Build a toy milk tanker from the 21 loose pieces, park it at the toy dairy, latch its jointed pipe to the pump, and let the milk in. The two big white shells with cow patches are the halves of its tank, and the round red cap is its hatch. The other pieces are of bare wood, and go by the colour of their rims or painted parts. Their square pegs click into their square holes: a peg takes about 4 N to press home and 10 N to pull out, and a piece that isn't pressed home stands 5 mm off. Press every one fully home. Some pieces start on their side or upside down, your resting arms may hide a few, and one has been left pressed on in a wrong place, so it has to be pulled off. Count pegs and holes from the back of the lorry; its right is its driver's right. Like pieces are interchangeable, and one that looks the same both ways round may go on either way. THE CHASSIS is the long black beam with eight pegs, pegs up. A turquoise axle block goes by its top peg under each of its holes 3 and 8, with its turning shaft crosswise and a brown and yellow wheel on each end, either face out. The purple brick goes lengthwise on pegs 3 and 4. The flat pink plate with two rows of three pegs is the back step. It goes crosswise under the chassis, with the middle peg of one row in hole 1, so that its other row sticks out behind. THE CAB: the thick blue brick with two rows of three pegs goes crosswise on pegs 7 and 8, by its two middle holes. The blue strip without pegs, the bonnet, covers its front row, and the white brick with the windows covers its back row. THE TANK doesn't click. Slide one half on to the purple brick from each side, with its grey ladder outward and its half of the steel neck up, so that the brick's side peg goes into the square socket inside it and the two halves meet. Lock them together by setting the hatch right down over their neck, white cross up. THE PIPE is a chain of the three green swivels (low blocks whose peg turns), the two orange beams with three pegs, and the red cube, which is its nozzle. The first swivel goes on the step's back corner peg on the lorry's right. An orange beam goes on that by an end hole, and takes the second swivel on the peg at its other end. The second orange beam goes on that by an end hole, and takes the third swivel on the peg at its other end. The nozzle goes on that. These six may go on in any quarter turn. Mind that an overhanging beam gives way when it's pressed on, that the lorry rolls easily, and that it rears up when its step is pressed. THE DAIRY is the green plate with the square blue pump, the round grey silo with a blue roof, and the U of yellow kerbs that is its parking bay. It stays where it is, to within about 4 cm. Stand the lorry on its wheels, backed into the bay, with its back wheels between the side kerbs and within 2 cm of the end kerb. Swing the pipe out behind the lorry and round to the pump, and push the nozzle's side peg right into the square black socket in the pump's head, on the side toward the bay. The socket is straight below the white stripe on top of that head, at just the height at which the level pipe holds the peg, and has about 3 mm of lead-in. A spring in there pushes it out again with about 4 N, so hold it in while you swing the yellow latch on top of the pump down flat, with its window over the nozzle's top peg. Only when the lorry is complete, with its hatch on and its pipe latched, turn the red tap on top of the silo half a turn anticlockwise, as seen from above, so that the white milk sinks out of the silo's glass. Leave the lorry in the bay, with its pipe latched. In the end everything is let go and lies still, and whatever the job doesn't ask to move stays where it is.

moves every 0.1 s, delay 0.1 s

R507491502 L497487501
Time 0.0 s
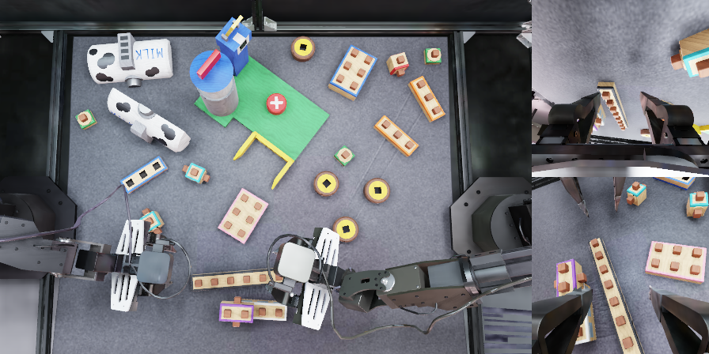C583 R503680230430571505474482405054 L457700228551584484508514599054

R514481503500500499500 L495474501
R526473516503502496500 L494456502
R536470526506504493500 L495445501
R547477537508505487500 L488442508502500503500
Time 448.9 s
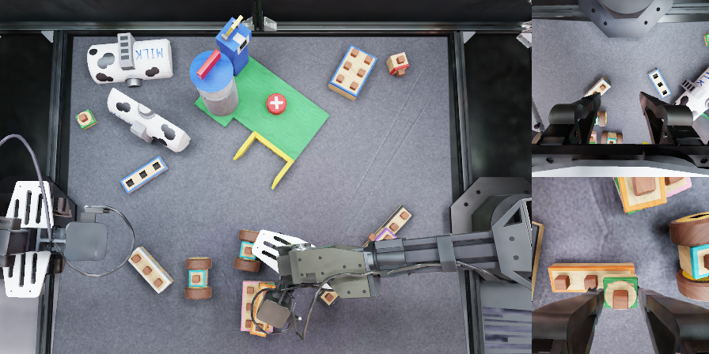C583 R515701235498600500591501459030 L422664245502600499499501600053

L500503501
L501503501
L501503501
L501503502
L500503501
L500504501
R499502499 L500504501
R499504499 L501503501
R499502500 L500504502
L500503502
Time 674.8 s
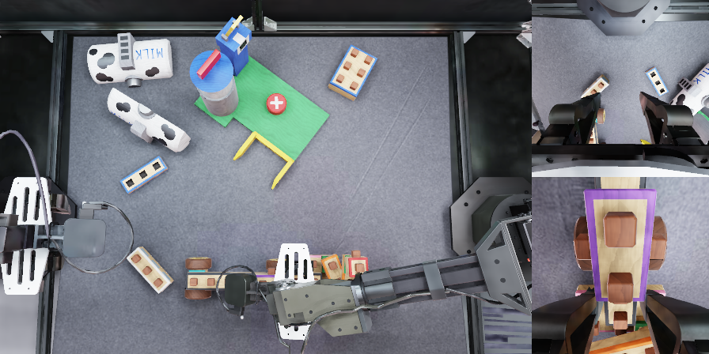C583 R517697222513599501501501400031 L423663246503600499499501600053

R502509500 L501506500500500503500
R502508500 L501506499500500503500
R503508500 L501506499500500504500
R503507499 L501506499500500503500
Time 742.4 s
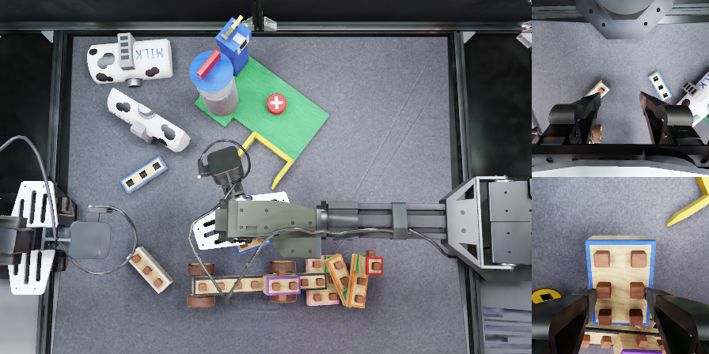C583 R491687250498600500406499466045 L422668245501600499500501600053

R501539504 L499504501
R501533504 L500504501
R501520504 L500503501
R501511504 L500503501
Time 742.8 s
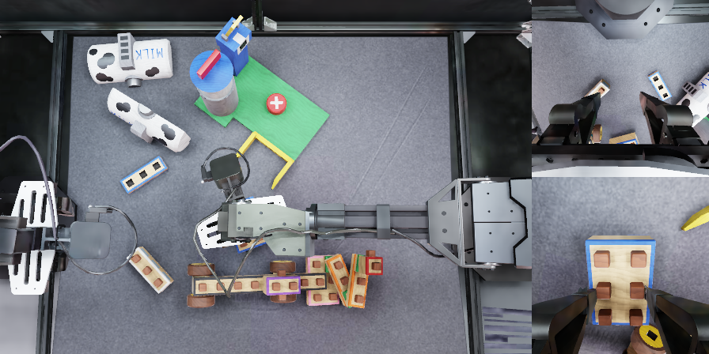C583 R490697249498600500406499466045 L422668245501600499500501600053

R501505504 L500503501
R501504505 L499503501
R501504504 L500503501
R501503504 L500504501
R502504504 L500503501
R501502504 L500503501
R501503504 L500503501
R501503503 L499504502
R501503503 L500503501
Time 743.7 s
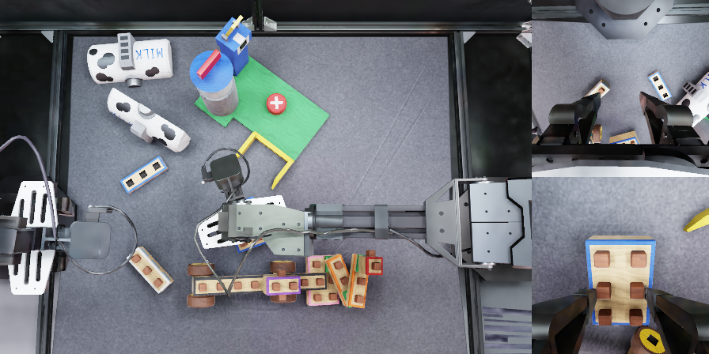C583 R490698250499600500406499465045 L422668245501600499500501600053

R501502504 L500503501
R500501503 L500502501
R500502503 L500502501
R501501503 L500503501
L500503501
L500502501
L500503501
R500500503 L500502501
R500500502 L500502501
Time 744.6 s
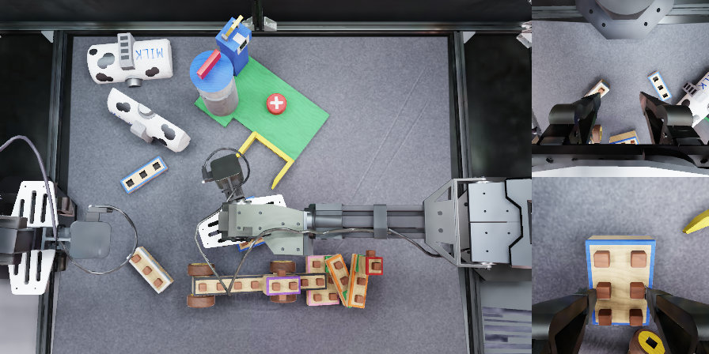C583 R491699250499600501406499465045 L422668245501600499500501600053

hold
L500503501
L500503501
L500503501
L500502501
L499502500
L499503501
L500502501
R498503499 L500502500
R497505499 L500502501
R496506498 L500502500
R495506497 L500502501
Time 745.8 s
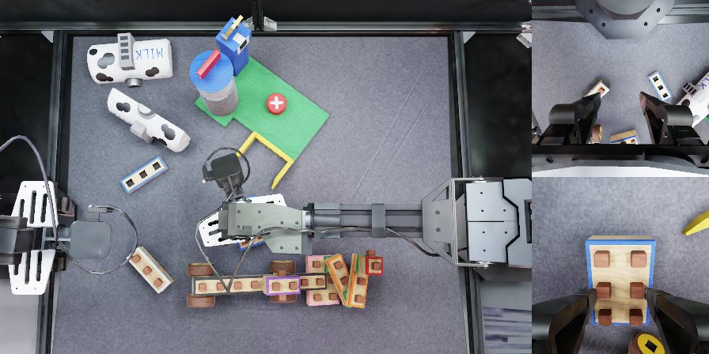C583 R491701250500600501406500465045 L422668245501600499499501600053

R495506498 L499503501
R495504498 L500502501
R497502498 L500502501
R496501500 L500502500
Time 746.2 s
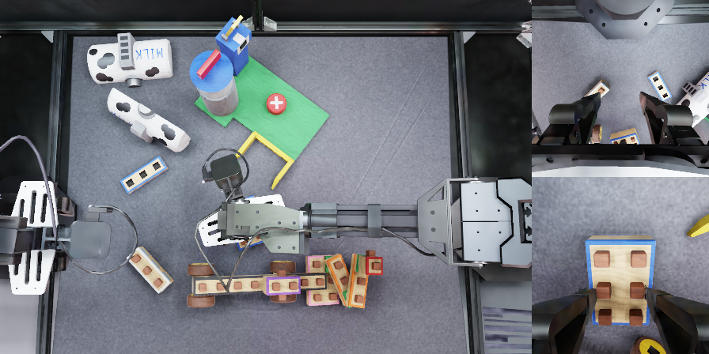C583 R490702250500600501406500465045 L422668245501600499499501600053

R497501498 L500502501
R496501499 L499503501
R496501499 L499503501
R497501500 L500502501
R496501498 L500503501
R496501499 L500503501
R497501498 L500502501
R497502498 L500502501
R497501498 L500502501
R497501499 L499503501
R496501499 L500502501
R496501498500500501514 L500503500
R497501500500500500509
R497501498500500500507 L500502500
R498500499 L500502501
